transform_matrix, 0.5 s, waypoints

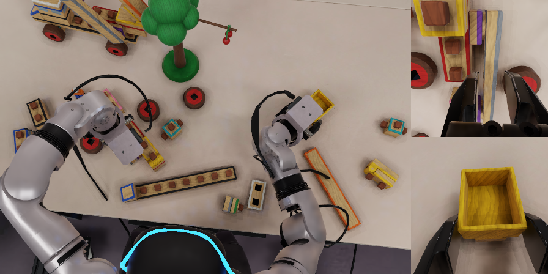R 399 -242 28, 62 -60 -50, -70 -71 -2, 52. L 293 183 62, -4 0 -100, -70 72 3, 25. Camera 75 -31 917, 27 2 -96, 9 -100 0
right matrix: 0.346 -0.705 0.619 0.399 -0.369 -0.709 -0.601 -0.242 0.863 -0.020 -0.505 0.028; gripper: 0.052
left matrix: -0.715 -0.698 -0.044 0.293 -0.699 0.715 0.001 0.183 0.031 0.032 -0.999 0.062; gripper: 0.025

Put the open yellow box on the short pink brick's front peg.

right matrix: 0.299 -0.640 0.708 0.407 -0.290 -0.768 -0.572 -0.237 0.909 -0.034 -0.415 0.061; gripper: 0.012
left matrix: -0.715 -0.698 -0.045 0.293 -0.699 0.715 0.001 0.183 0.031 0.032 -0.999 0.062
